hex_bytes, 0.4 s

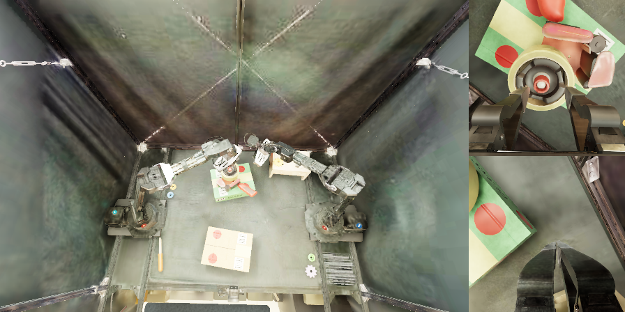R 115 1015 498, -44 88 21, 45 2 89, 0. L -20 953 403, -1 100 -1, -69 -1 -72, 42. Camera 1137, 1 90 44, 100 -1 0

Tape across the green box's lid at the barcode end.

8038008077EE80A81EFFF7FB7F48017FF8107F73FE
